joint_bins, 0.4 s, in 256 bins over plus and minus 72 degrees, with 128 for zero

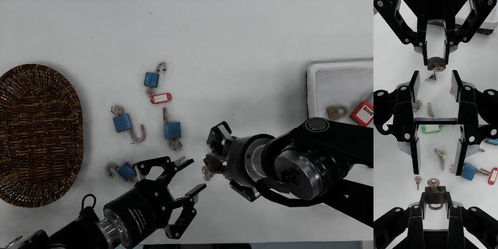R joints 80 -17 -16 83 31 -17 -34, 311 -39 121, 0 33 -94, 86 48 17, 31. L joints -15 26 -35 -110 -20 27 0, 286 5 139, 45 -70 -56, -88 -44 -16, 47. Camera 311 5 703, 12 2 -99, 1 -100 -2

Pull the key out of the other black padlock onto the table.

132 129 122 128 133 131 131 0 125 122 130 136 129 127 129 10
